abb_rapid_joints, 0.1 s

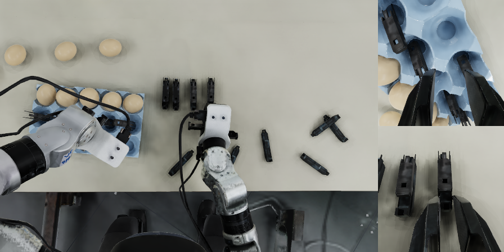R joints -16 -3 13 -15 20 46 -26, 342 -101 11, 86 -1 -51, -3 -100 -3, 13. L joints -123 67 -129 -15 -22 15 -49, 265 153 65, 6 1 -100, -83 56 -4, 29. Camera 152 -2 864, 17 -6 -98, 0 -100 6
T_ROB_R: MoveAbsJ [-16.0,-3.1,13.2,-14.9,20.0,46.0,-25.8], vmax, fine, tool0;
T_ROB_R: g_MoveTo 13.3;
T_ROB_L: MoveAbsJ [-123.2,66.6,-128.6,-15.0,-22.5,14.8,-48.8], vmax, fine, tool0;
T_ROB_L: g_MoveTo 29.3;

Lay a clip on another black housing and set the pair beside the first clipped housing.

T_ROB_R: MoveAbsJ [-15.3,-3.5,14.2,-15.4,19.4,45.9,-25.3], vmax, fine, tool0;
T_ROB_R: g_MoveTo 0.0;
T_ROB_L: MoveAbsJ [-122.8,67.8,-127.6,-17.5,-29.9,25.2,-46.8], vmax, fine, tool0;
T_ROB_L: g_MoveTo 28.6;
